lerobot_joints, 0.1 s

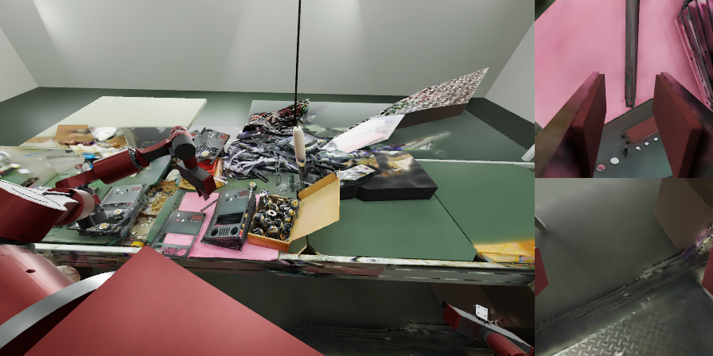R joints 110 -78 -86 -77 18 54 -9, 613 -408 -84, 70 3 -71, 2 -100 -2, 92. L joints -115 -44 123 -108 -49 96 -26, 516 551 74, 10 -1 -99, -18 -98 -1, 27. Torso joints 553. Base. Head 28 40. Camera 83 30 704, 67 36 -65, 48 -88 1
{"right_j1.pos": 109.8, "right_j2.pos": -77.8, "right_j3.pos": -85.9, "right_j4.pos": -77.0, "right_j5.pos": 18.0, "right_j6.pos": 53.6, "right_j7.pos": -9.3, "right_grip.pos": 99, "left_j1.pos": -115.0, "left_j2.pos": -43.9, "left_j3.pos": 123.2, "left_j4.pos": -108.5, "left_j5.pos": -49.4, "left_j6.pos": 96.2, "left_j7.pos": -26.1, "left_grip.pos": 29, "t1.pos": 552.7, "forward.pos": 0.0, "left.pos": 0.0, "turn_left.pos": 0.0, "pan.pos": 28.4, "tilt.pos": 40.0}

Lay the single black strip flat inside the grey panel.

{"right_j1.pos": 109.8, "right_j2.pos": -77.8, "right_j3.pos": -85.9, "right_j4.pos": -77.0, "right_j5.pos": 18.0, "right_j6.pos": 53.6, "right_j7.pos": -9.3, "right_grip.pos": 99, "left_j1.pos": -113.9, "left_j2.pos": -44.2, "left_j3.pos": 123.3, "left_j4.pos": -108.3, "left_j5.pos": -48.3, "left_j6.pos": 94.8, "left_j7.pos": -25.8, "left_grip.pos": 28, "t1.pos": 552.7, "forward.pos": -0.2, "left.pos": 0.0, "turn_left.pos": 0.0, "pan.pos": 28.4, "tilt.pos": 40.0}
